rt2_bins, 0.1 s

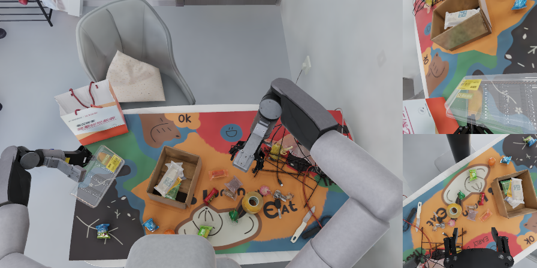R 372 -184 303, -28 20 -94, 56 83 0, 70. L 486 353 90, 27 -55 -79, -77 36 -52, 0. Camera 47 -30 1237, 42 -2 -91, -4 -100 1

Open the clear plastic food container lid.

0 128 128 128 128 128 128 0 125 123 132 128 128 128 255
